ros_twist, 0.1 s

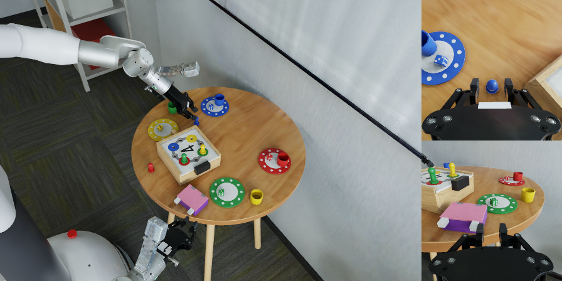R 418 -208 50, 88 42 -20, 44 -90 4, 20. L 629 154 64, 53 -37 -77, -57 -82 0, 32. Camera 223 -614 911, 35 56 -75, 86 -51 2

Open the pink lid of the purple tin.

right_twist: {linear: {x: -0.007, y: 0.035, z: -0.015}, angular: {x: 0.11, y: -0.05, z: 0.03}}
right_gripper: {position: 0.020}
left_twist: {linear: {x: 0.000, y: 0.000, z: 0.000}, angular: {x: 0.00, y: 0.00, z: 0.00}}
left_gripper: {position: 0.034}
